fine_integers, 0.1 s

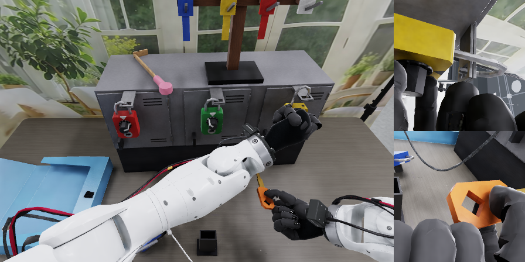R 385 -181 189, 69 70 19, 9 -34 94, 5, tips -24 -146 194, -15 -148 187, -16 -120 109, -5 -119 103, 9 -115 89. L 538 -276 306, 86 -34 -39, 5 -70 71, 20, tips -29 158 176, -16 173 172, -9 140 101, 4 137 77, 16 137 66. Camera 78 -9 697, 73 0 -69, 0 -100 0
38493,-18124,18926,9317,15414,21128,488,-2446,-14612,19364,-1490,-14824,18658,-1588,-11982,10907,-492,-11891,10290,899,-11503,8931,53827,-27557,30560,21157,5505,11724,1960,-2869,15843,17641,-1612,17343,17246,-872,13970,10148,437,13695,7690,1569,13692,6559

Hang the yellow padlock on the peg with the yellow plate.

39035,-17037,19658,9023,15385,21118,0,-2526,-14669,19346,-1498,-14847,18676,-1588,-11982,10907,-493,-11892,10287,902,-11500,8936,53826,-27558,30558,21153,5506,11722,0,-2925,15882,17622,-1646,17416,17283,-872,13970,10147,436,13695,7690,1566,13695,6554
